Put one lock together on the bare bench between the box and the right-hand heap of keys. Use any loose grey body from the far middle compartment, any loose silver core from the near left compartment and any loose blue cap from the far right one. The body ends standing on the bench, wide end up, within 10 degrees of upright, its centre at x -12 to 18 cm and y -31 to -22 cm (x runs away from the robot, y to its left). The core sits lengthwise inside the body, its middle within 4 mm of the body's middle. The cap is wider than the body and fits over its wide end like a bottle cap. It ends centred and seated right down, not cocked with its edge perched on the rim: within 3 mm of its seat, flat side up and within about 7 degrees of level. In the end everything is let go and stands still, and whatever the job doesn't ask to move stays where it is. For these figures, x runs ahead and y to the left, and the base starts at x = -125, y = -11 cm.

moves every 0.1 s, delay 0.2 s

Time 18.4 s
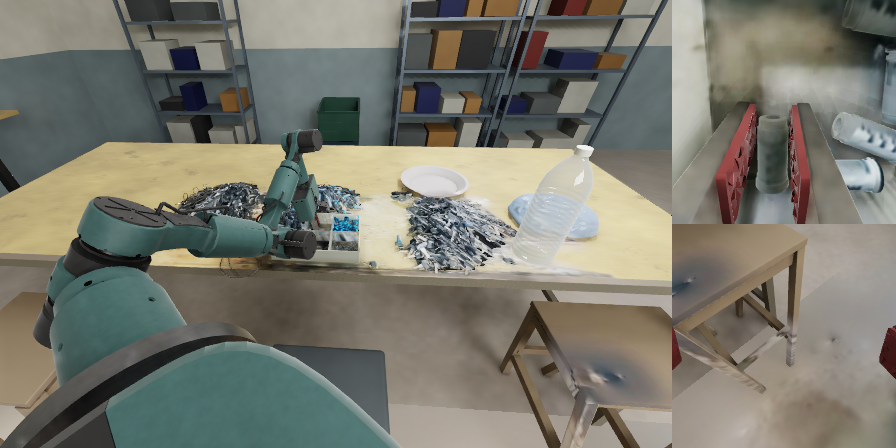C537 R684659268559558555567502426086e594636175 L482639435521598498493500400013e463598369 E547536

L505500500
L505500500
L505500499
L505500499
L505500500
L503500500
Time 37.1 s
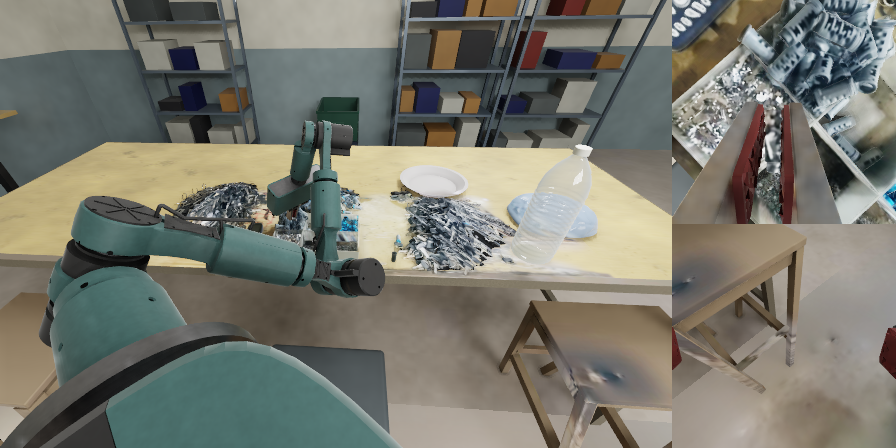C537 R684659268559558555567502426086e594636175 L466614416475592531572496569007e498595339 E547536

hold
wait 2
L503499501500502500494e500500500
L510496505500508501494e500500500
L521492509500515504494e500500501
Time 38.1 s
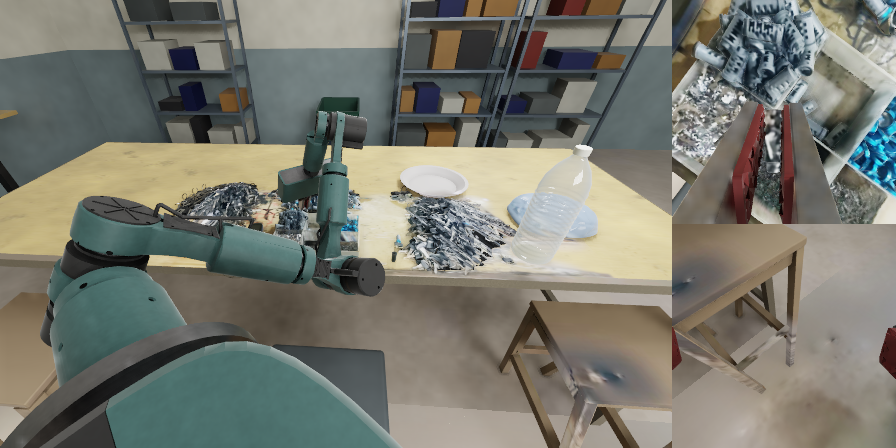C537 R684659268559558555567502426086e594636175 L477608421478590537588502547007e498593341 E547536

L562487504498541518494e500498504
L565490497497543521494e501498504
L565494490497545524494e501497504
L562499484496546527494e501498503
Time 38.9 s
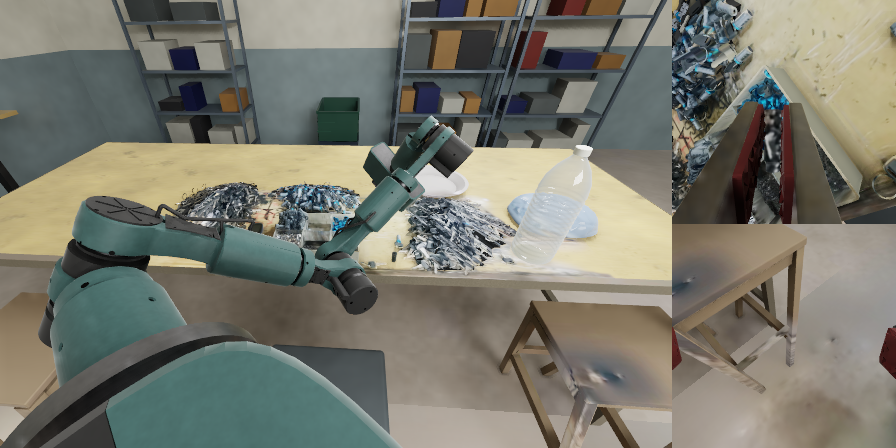C537 R684659268559558555567502426086e594636175 L528603417480582553551555434007e499591344 E547536

L523521474493535535494e503497501
L515522476493532535494e503498500
L507522479494528535494e503498499
L500521483494523533494e503498499
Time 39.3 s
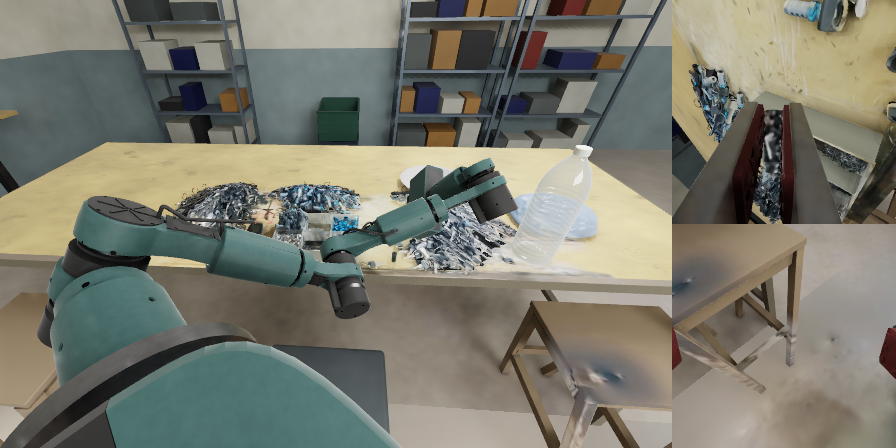C537 R684659268559558555567502426086e594636175 L541611406470576558477554419007e500589344 E547536

L496518487494519530494e503498499
L494514490495516527494e502498499
L493511492496512523494e502498499
L493509495497509519494e502499499
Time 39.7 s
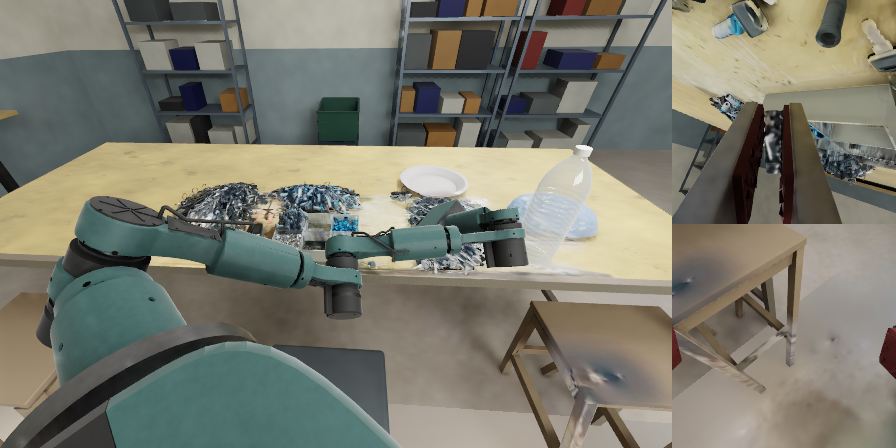C537 R684659268559558555567502426086e594636175 L542618400459566563435527429007e501589344 E547536

L494506497497506513494e501499499
L496503499498503507494e500500499
L498501500500501503494e500500499
hold
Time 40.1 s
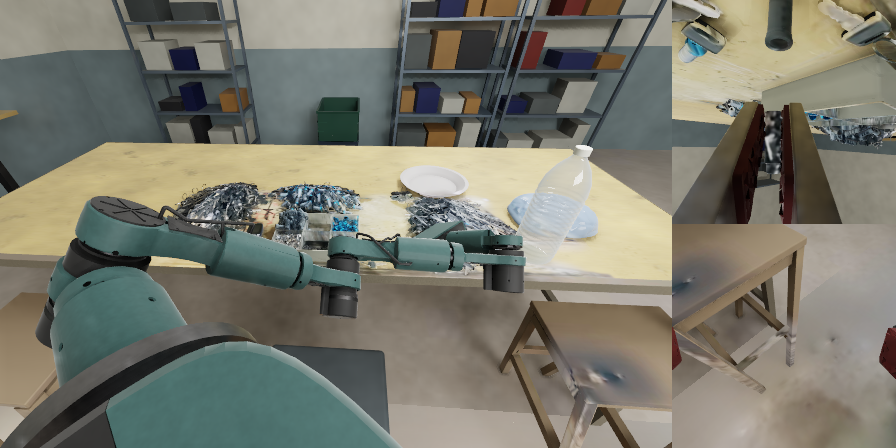C537 R684659268559558555567502426086e594636175 L539623397450557566421501439007e502588344 E547536

hold
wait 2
L500507500e500501498
L500522501e501504495
L499525502499500501494e501505494
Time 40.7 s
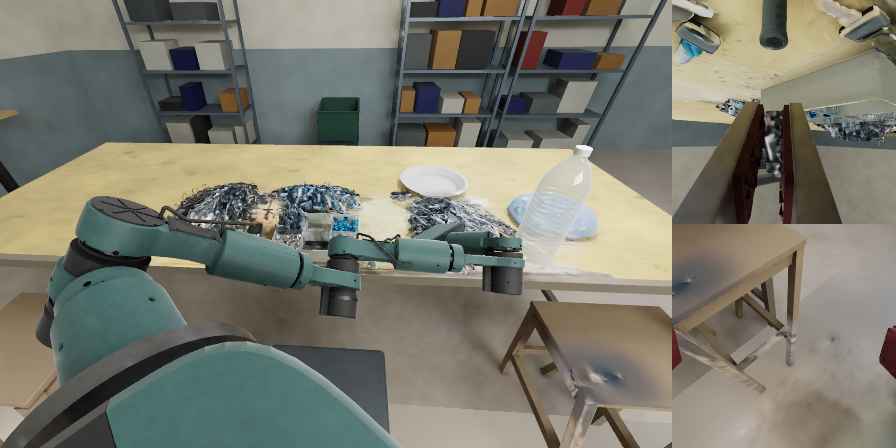C537 R684659268559558555567502426086e594636175 L539623397450556566420500440007e502588344 E547536

L499513501e501502496
L500503500
hold
hold
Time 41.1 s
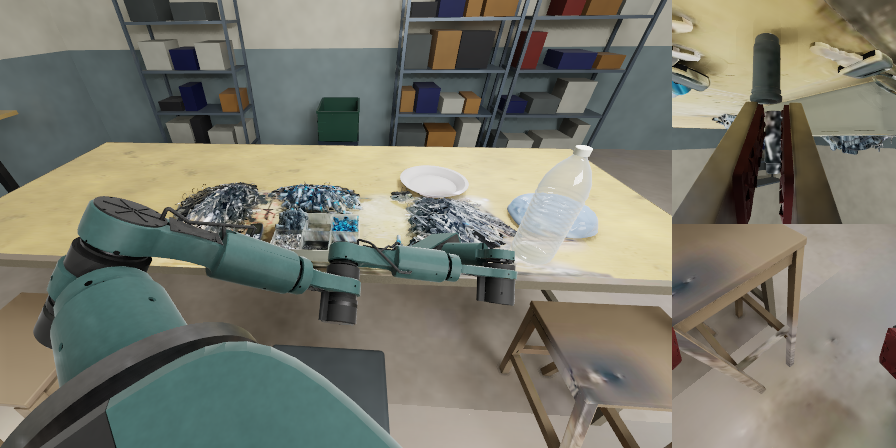C537 R684659268559558555567502426086e594636175 L538631397448555565421498439007e502590342 E547536

hold
L501501500e501498499
L503502499e503496496
L503502499e504496496
L502501499e502497497
hold
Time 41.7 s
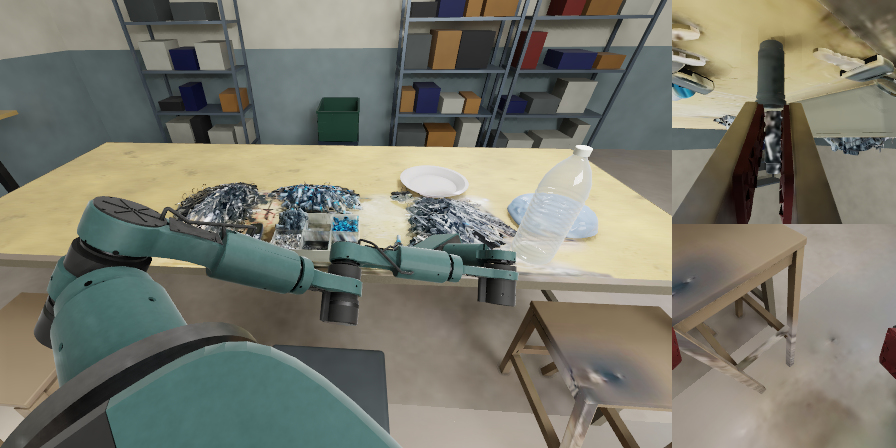C537 R684659268559558555567502426086e594636175 L539631397449555566421498439007e503590341 E547536

hold
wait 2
L500500501
hold
L500502500
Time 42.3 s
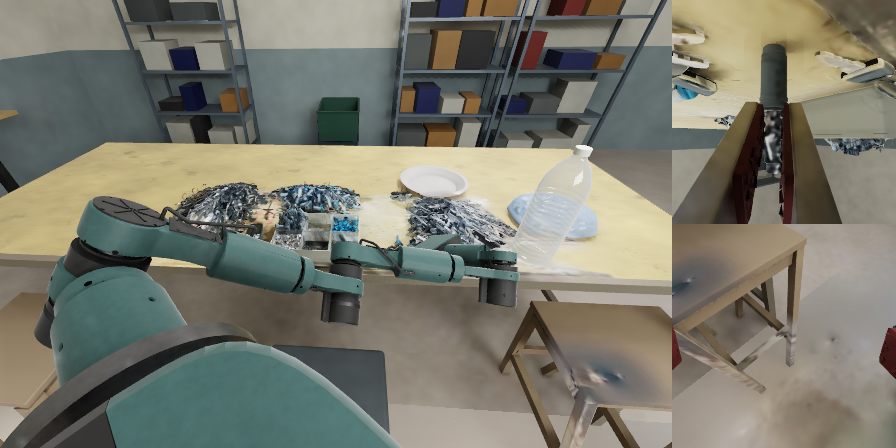C537 R684659268559558555567502426086e594636175 L539631397449555566421498439007e503589341 E547536

L500504500
L500503500
L500501500
hold
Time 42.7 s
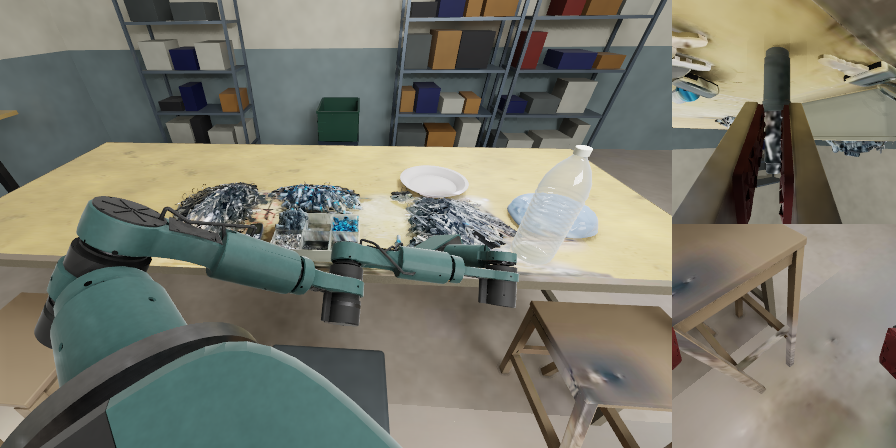C537 R684659268559558555567502426086e594636175 L539632397449555566421499439007e503589341 E547536

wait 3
L499500500
L498500500
L498501500
L499503500
hold
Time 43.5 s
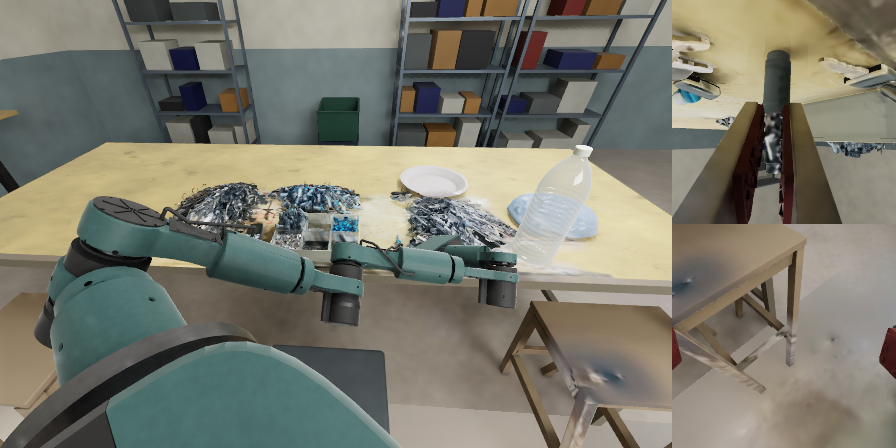C537 R684659268559558555567502426086e594636175 L539632397449555566420499440007e503589341 E547536

hold
hold
hold
L500499500500500500514
hold
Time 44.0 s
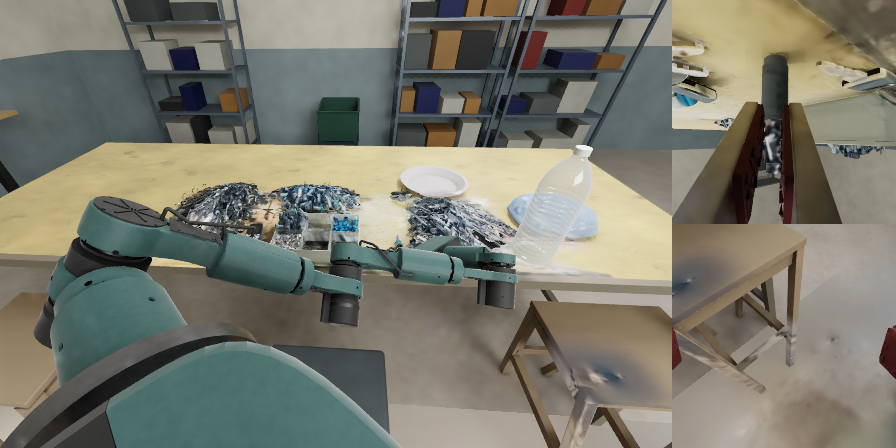C537 R684659268559558555567502426086e594636175 L539633397449555566421499439007e503590341 E547536

L500500500500500500496
L500500500500500500490
hold
hold
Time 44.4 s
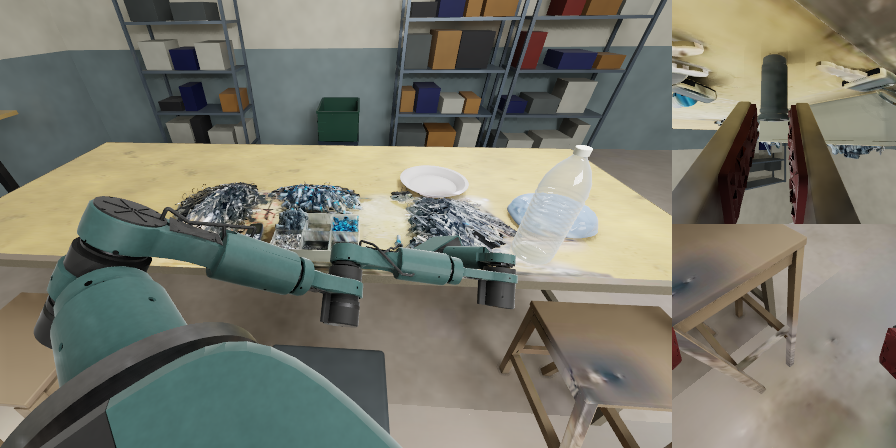C537 R684659268559558555567502426086e594636175 L539633397449555566421499439011e503590341 E547536

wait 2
L499480500
L500460500
L500451501496496495500
L500451500491493491500
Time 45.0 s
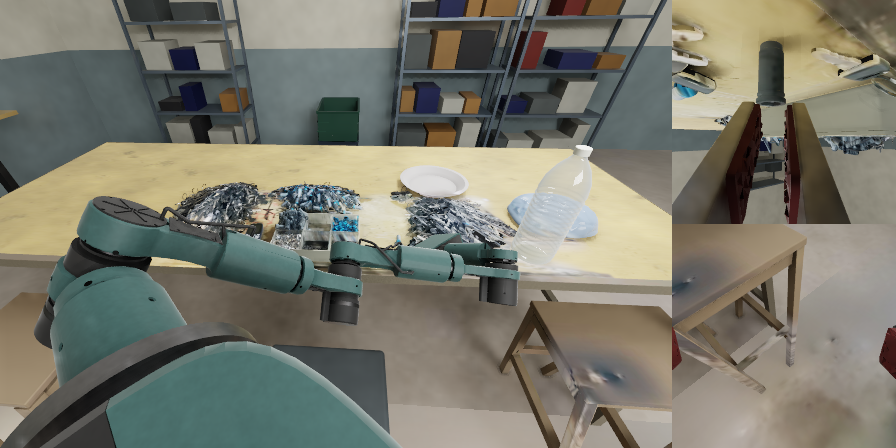C537 R684659268559558555567502426086e594636175 L539628397449556566420498440009e503588342 E547536

L501450500490492490500
L501450500490492490500
L501469500495496494500
L500490500
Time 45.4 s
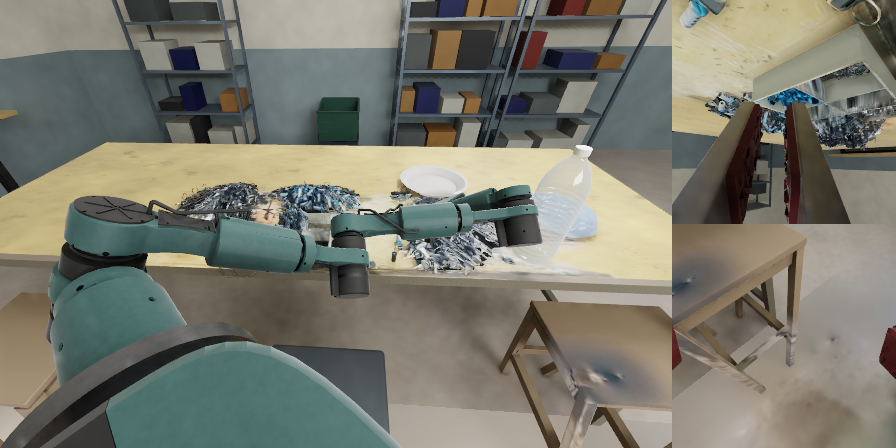C537 R684659268559558555567502426086e594636175 L539607397450569553427500432009e504577346 E547536

hold
hold
hold
hold
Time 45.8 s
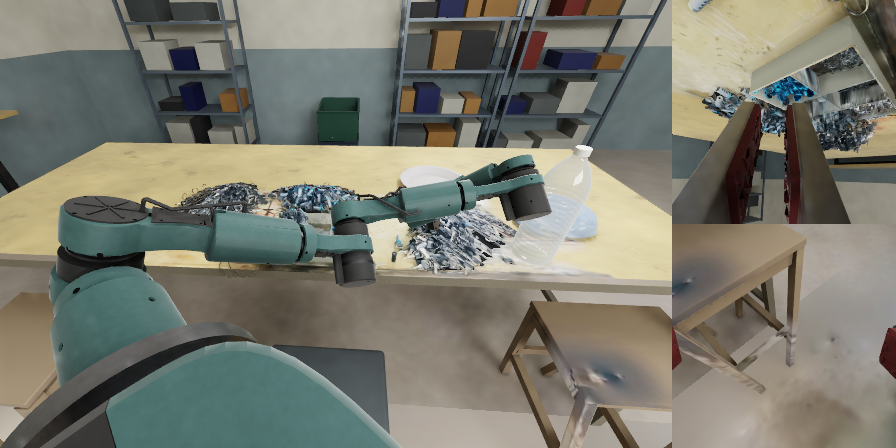C537 R684659268559558555567502426086e594636175 L539602397452572550428501431009e504572348 E547536

L495506505497498499500e497500505
L480520517489493497500e487503519
L460534530481487493500e473507535
L446541537476483488500e459510547
L440538539474480482500e448508551
L441527539475478477500e441504549
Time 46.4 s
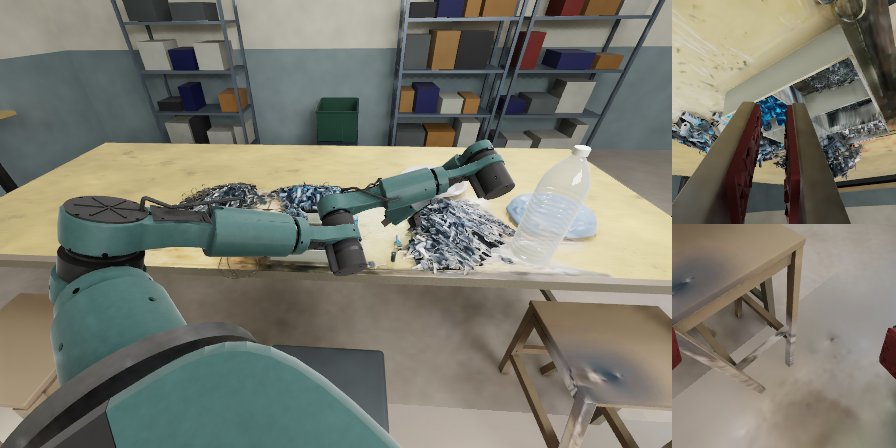C537 R684659268559558555567502426086e594636175 L527612405453583528437491423009e496574357 E547536

L447512537479478475500e439499542
L455499533485481475500e443497533
L466492527491485479500e453498523
L479492518496490487500e471498513
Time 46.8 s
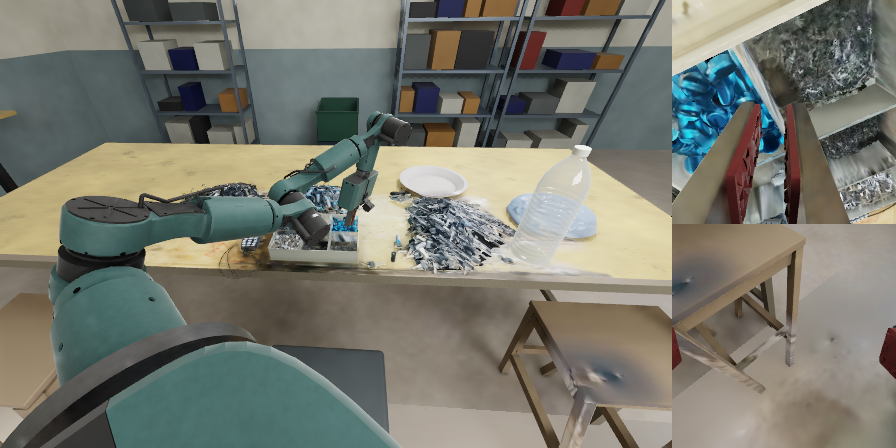C537 R684659268559558555567502426086e594636175 L504622420483598487458481411009e473576375 E547536

L492496507498496495500e489499505
L498499501
hold
hold
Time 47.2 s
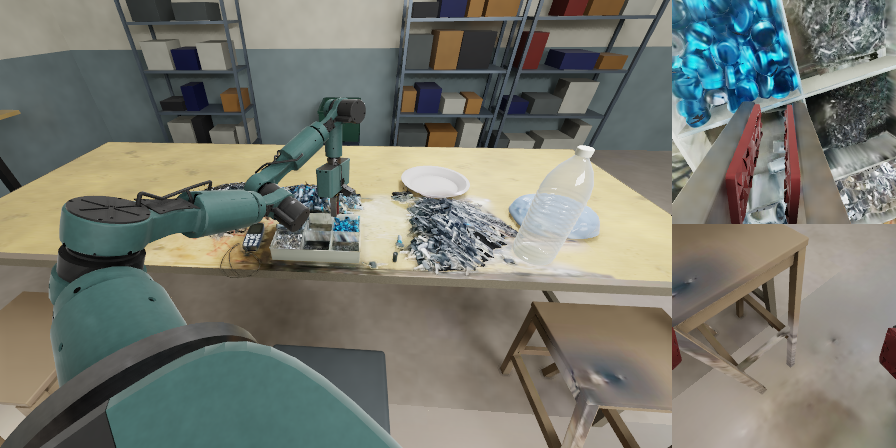C537 R684659268559558555567502426086e594636175 L497620426501598480465482408009e462575380 E547536

hold
L503508499e500507498
L506523496500501499500e500516496
L506526495e500519495
L502515497e500510497
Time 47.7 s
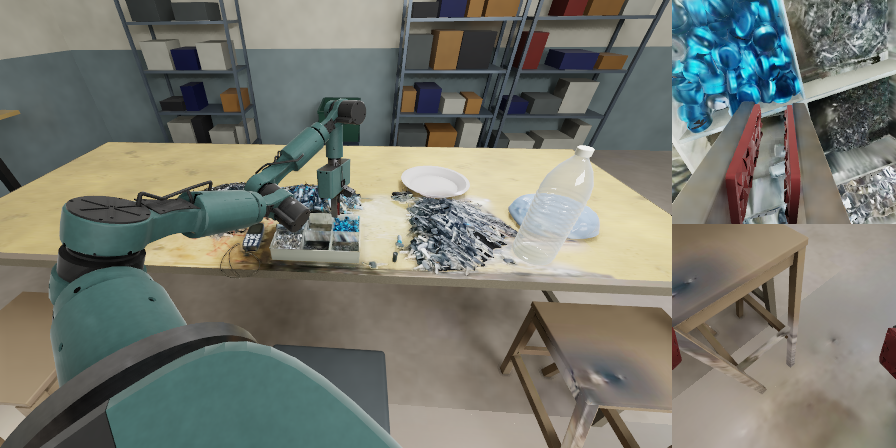C537 R684659268559558555567502426086e594636175 L498622425501598481465482408009e462576380 E547536

L501503499
hold
hold
hold
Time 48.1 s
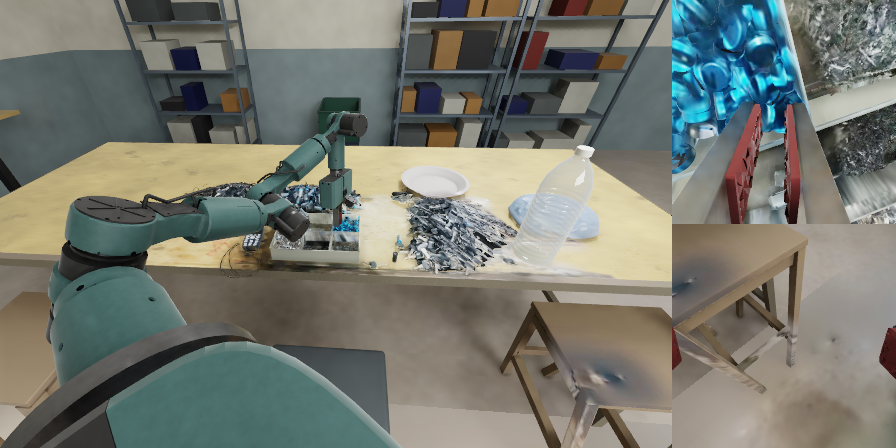C537 R684659268559558555567502426086e594636175 L499627424501598480464482408009e462580379 E547536

L500502500
L500504501
L500503501
L500503500
L500504500
L500503500
L500503500
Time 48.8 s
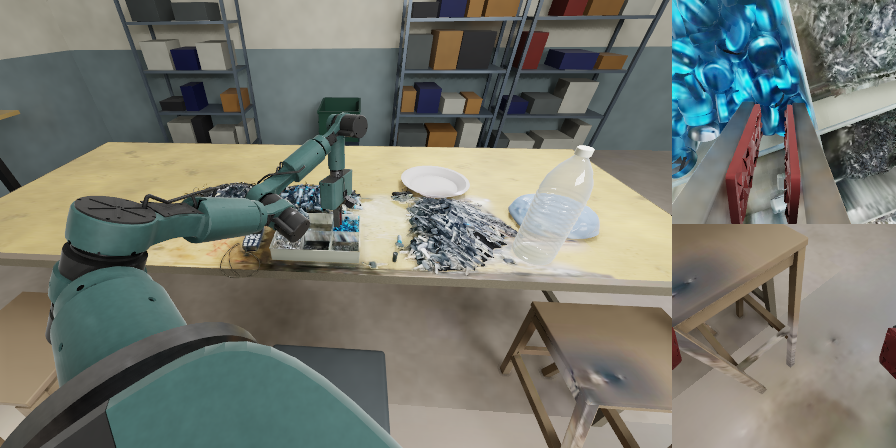C537 R684659268559558555567502426086e594636175 L499628424502598480464482408009e462580379 E547536

L500504500
L500504500
L500504500
L500504500
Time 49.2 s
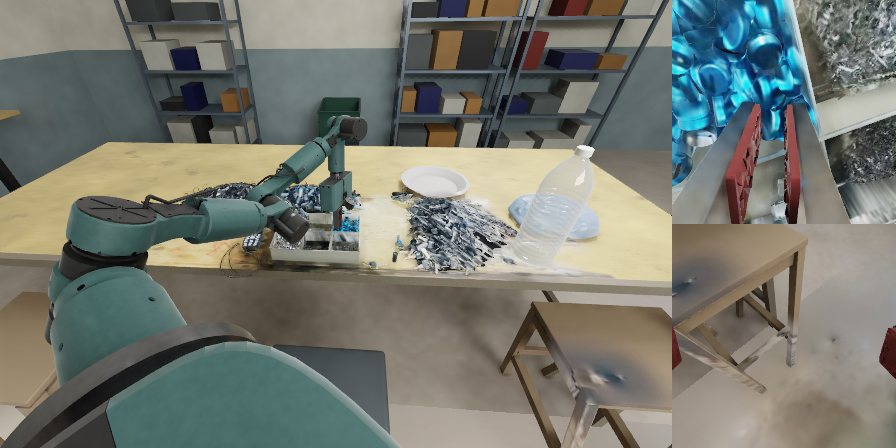C537 R684659268559558555567502426086e594636175 L499630424501598480464482408009e462581379 E547536

L500503500
hold
hold
hold
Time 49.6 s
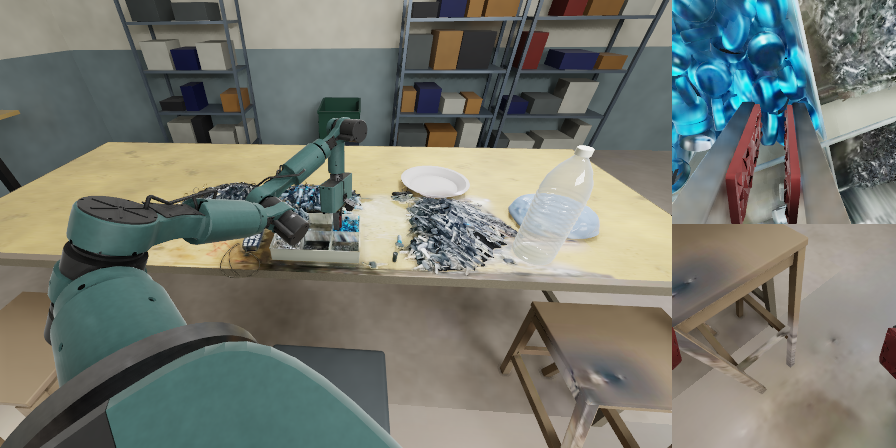C537 R684659268559558555567502426086e594636175 L499631424501598480464482408009e461582379 E547536

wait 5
L500500500500500500490
L500500500500500500490
L501500501500500500495
L501500500500500500495
L500500500500500500495
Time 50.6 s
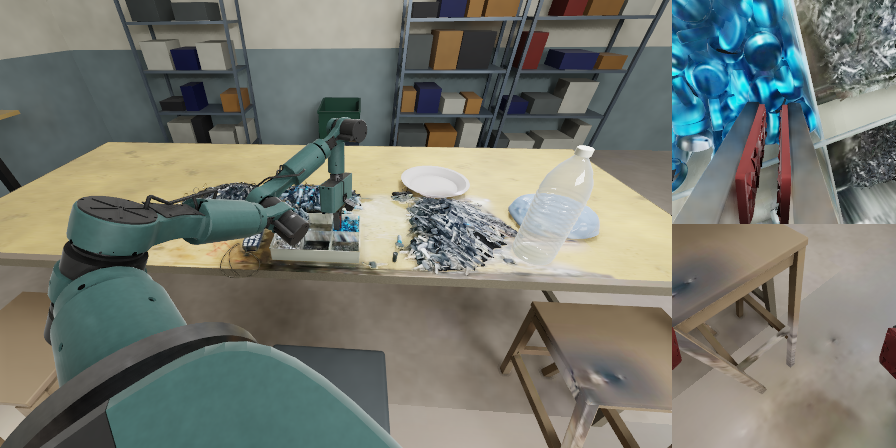C537 R684659268559558555567502426086e594636175 L499631424501598480464482408005e461582379 E547536

L500480500
L500460501
L510452504507498499495
L520454506514495498495
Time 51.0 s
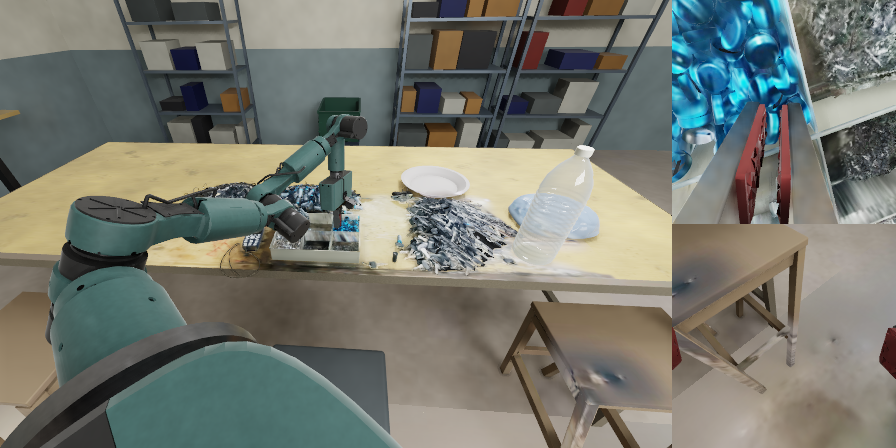C537 R684659268559558555567502426086e594636175 L499626424501598480464482409005e462580379 E547536

L530462507516495497495
L537469509515495497495
L523483505508497499495
L507494501
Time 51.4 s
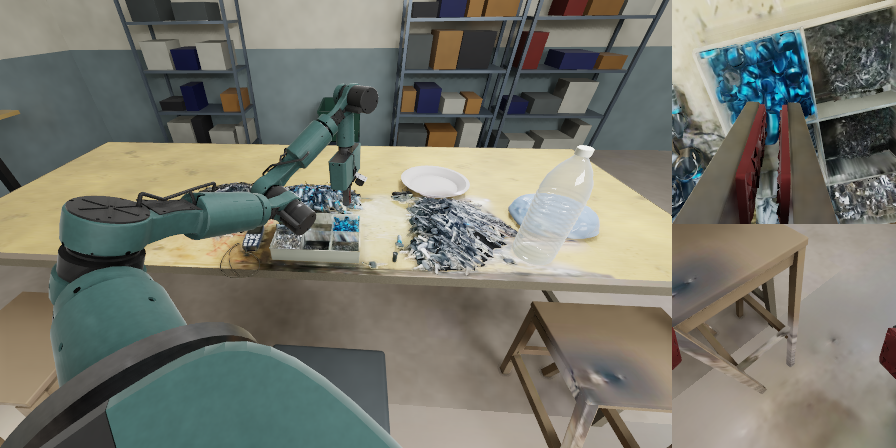C537 R684659268559558555567502426086e594636175 L508609427504600498470500405005e466575379 E547536

hold
hold
hold
L501504501502500501495e500505499
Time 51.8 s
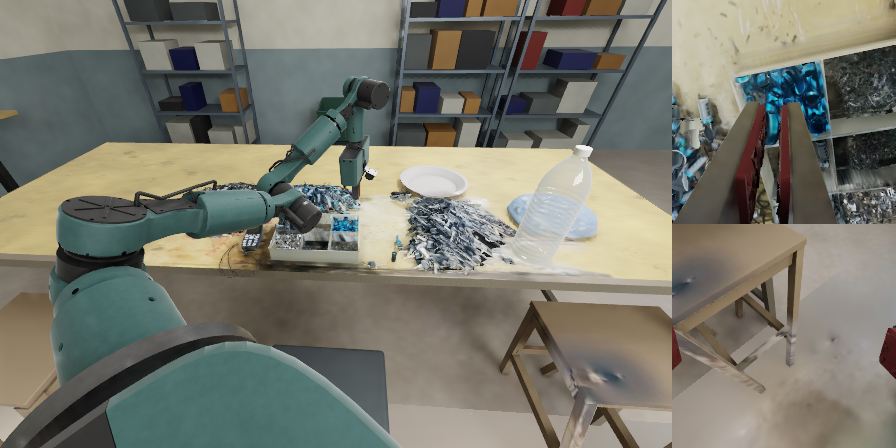C537 R684659268559558555567502426086e594636175 L512606428505600503471505404005e469574378 E547536

L504513502505498503495e503514495
L509525502510496505495e507526490
L514533500514495505495e509537483
L519539496517495505496e509545478
L523540491519496503496e508549472
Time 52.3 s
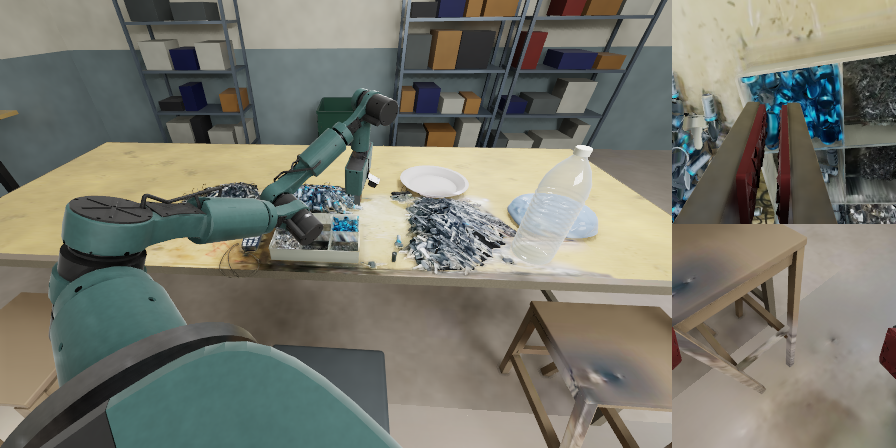C537 R684659268559558555567502426086e594636175 L514612429499599514476514404005e471580375 E547536

L526537484520496500496e506552467
L526532478519496496496e503551463
L525527474517498493496e499547462
L521520472514498492496e497541463
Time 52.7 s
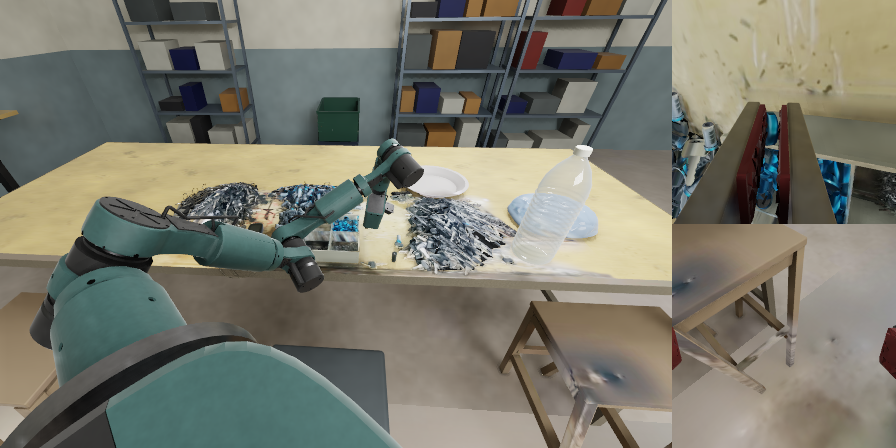C537 R684659268559558555567502426086e594636175 L524627425495591542482540410005e474600363 E547536

L516514473511498492496e497532467
L512509478508498492496e496524474
L506505486504499495496e497514484
L502502494e499505494
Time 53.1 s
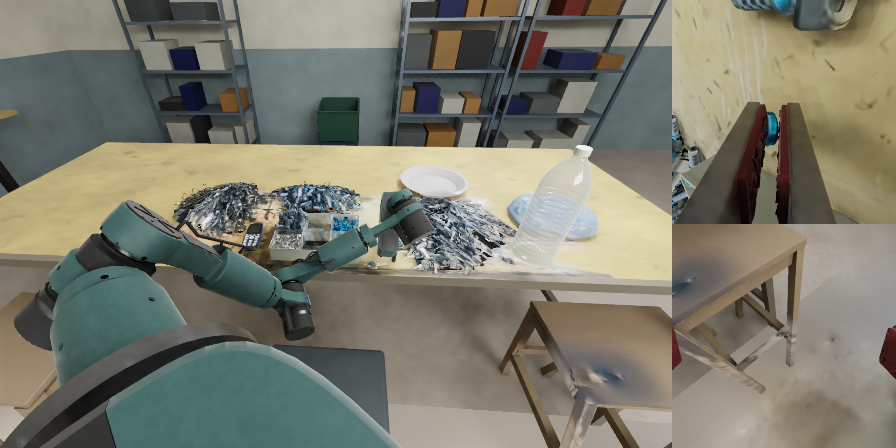C537 R684659268559558555567502426086e594636175 L533634415503581559491559420005e474615350 E547536

hold
hold
hold
hold
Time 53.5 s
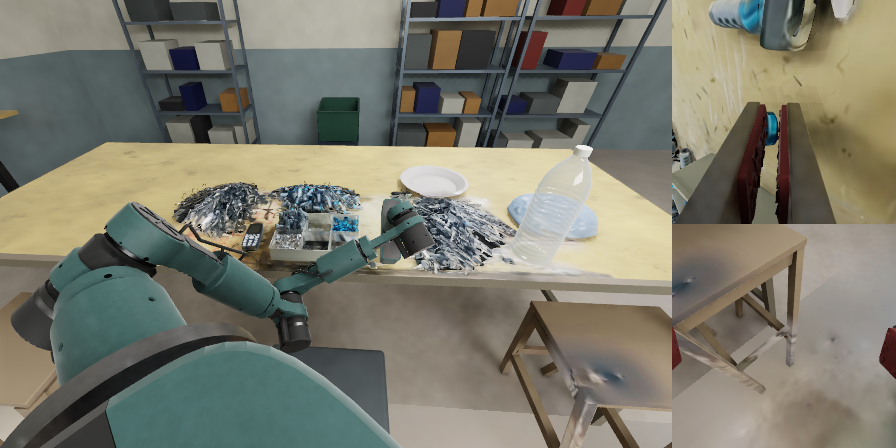C537 R684659268559558555567502426086e594636175 L534635413505579561493561421005e473618346 E547536

L500502500
L500504500
L500503500
L500503500
L500504500
L500503500
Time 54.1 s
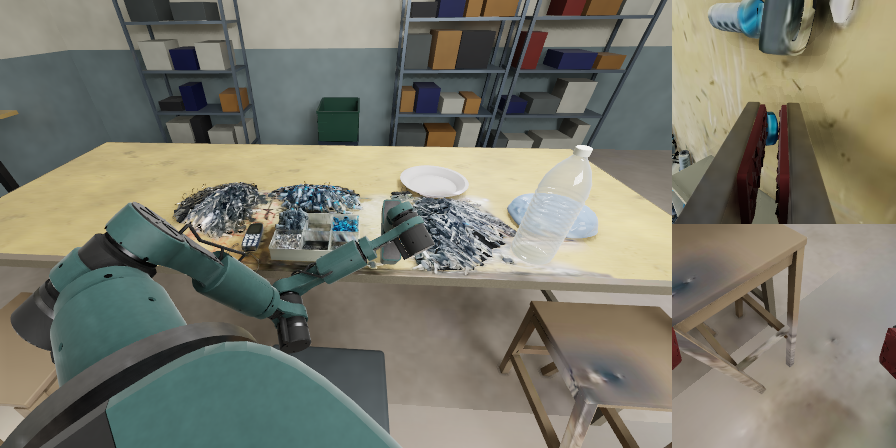C537 R684659268559558555567502426086e594636175 L534636413505579561493561421005e473619346 E547536

L500503500
L500503500
L500503500
L500503500
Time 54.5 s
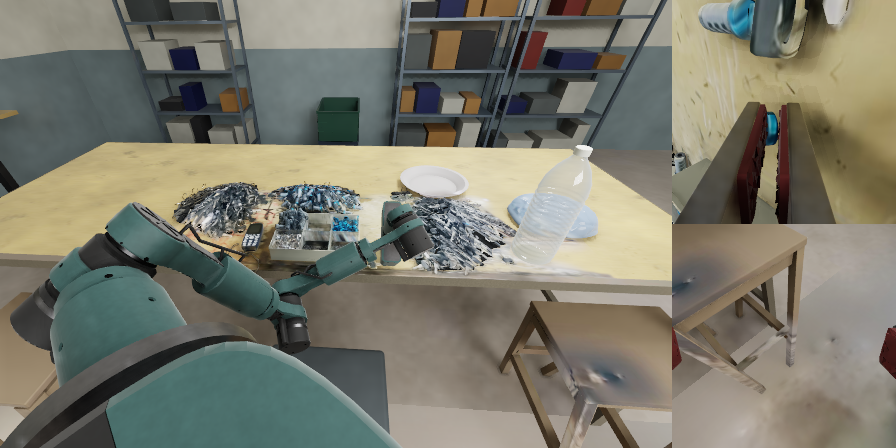C537 R684659268559558555567502426086e594636175 L534637413505579561493561421005e473619345 E547536

L499504500
L500503500
L500503500
L500504500
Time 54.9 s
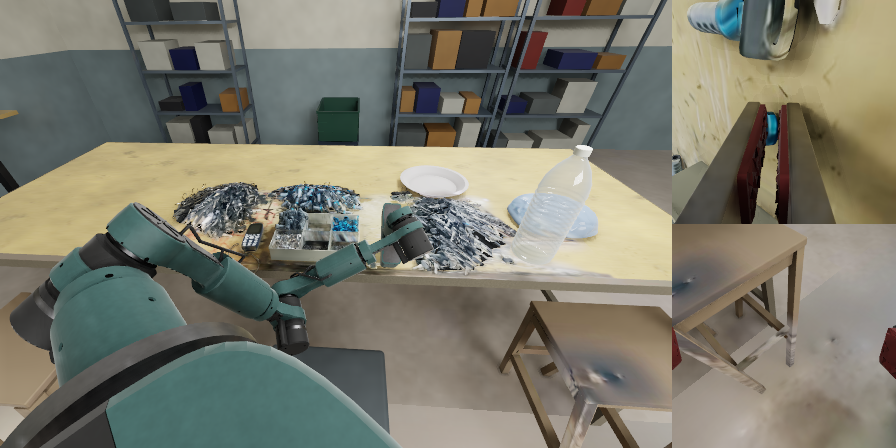C537 R684659268559558555567502426086e594636175 L534638413505579561493561421005e472619345 E547536

L500500500
L500500500
hold
hold
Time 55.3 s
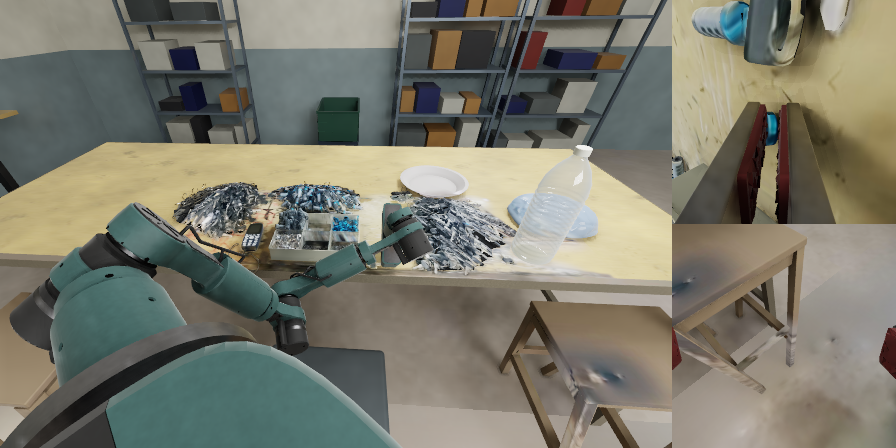C537 R684659268559558555567502426086e594636175 L535638413506579562494562422005e472620345 E547536

L500501500500500500514
L500501500500500500505
hold
hold
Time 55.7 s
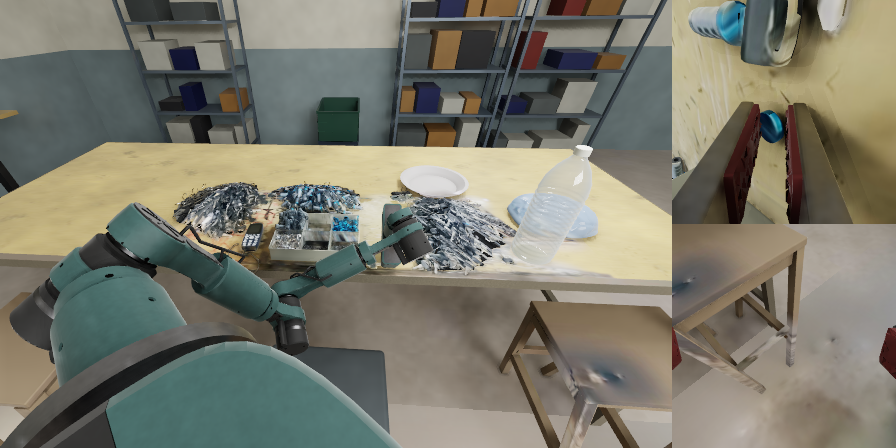C537 R684659268559558555567502426086e594636175 L535638413506578562493562422011e472620345 E547536

hold
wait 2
L500494495
L499489491
L499491496493500501517
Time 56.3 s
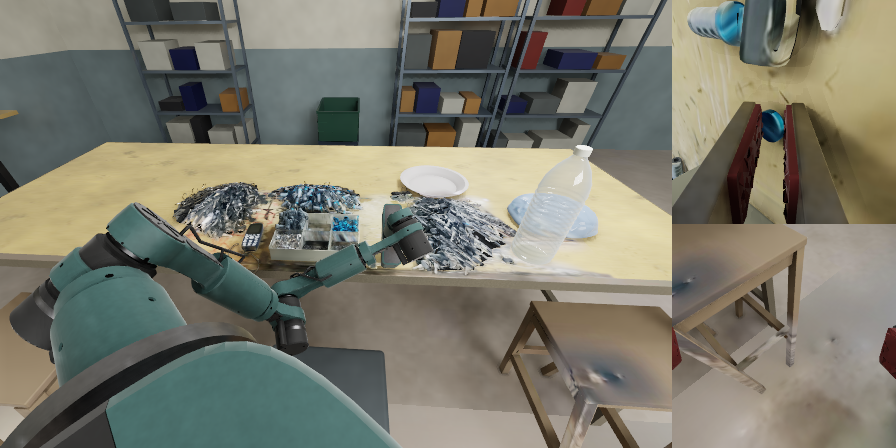C537 R684659268559558555567502426086e594636175 L535638413506579561493562422009e473619345 E547536

L500494502485500502517
L501493505483500501507
L501493504483500501500
L500495503484500501500
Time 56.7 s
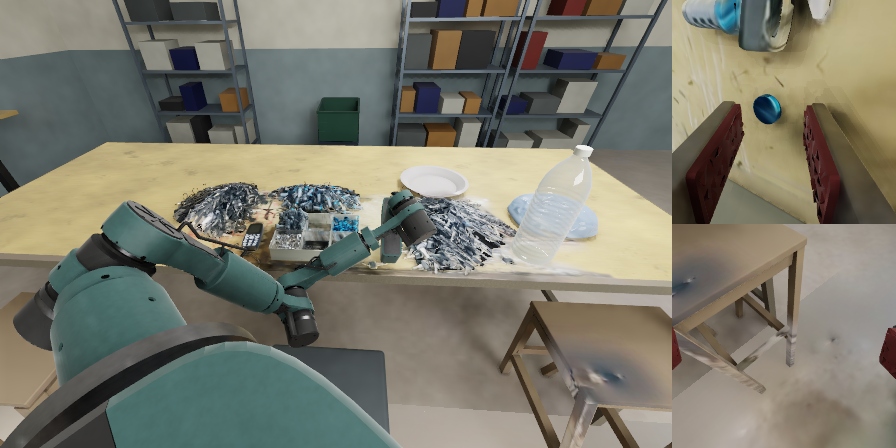C537 R684659268559558555567502426086e594636175 L534636412504587550492550414025e477614348 E547536

L501495503485500501500
L500497503489500501500
L500497504489500501500
L500498503486500501500
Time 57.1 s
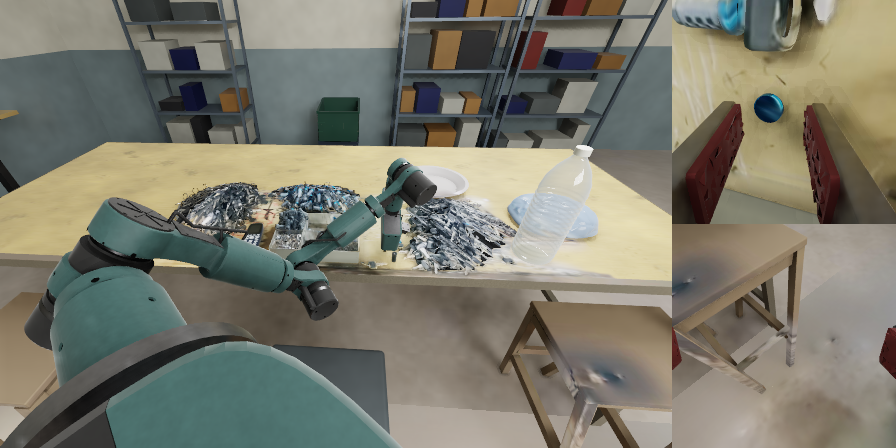C537 R684659268559558555567502426086e594636175 L534635412503596528492529405026e482604353 E547536

L501496503490500500500
L501497503490500500500
L500499503486500501500
L500497504490500501500
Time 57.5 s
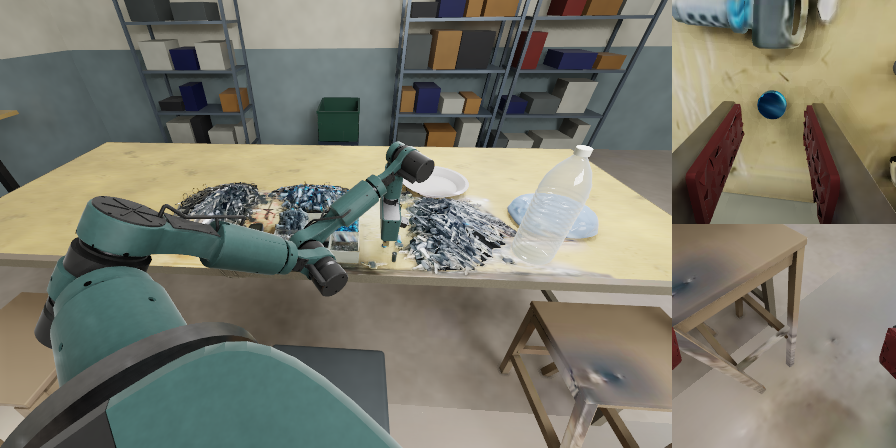C537 R684659268559558555567502426086e594636175 L534634413502599514492514401026e485595358 E547536

L501496503497500500500
hold
hold
hold
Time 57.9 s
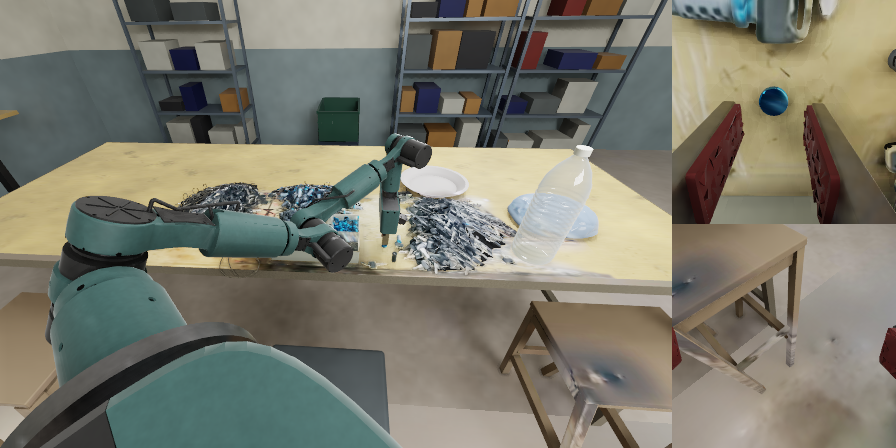C537 R684659268559558555567502426086e594636175 L533634414500600500492500400026e486585362 E547536

L500506500e500502499
L501516500e499506498
L501518500e499507498
L500510500e499503499
L500502500
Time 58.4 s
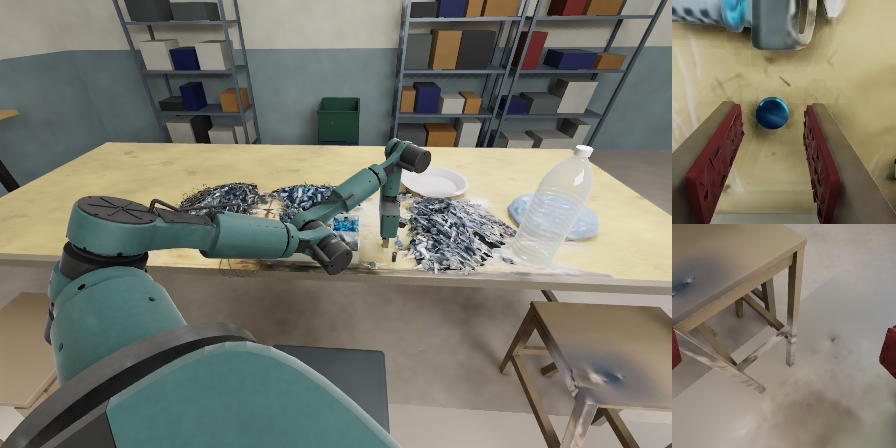C537 R684659268559558555567502426086e594636175 L534638414501600500491500400026e486586362 E547536

hold
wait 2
L501500501
L501500502
L500500502500500500485
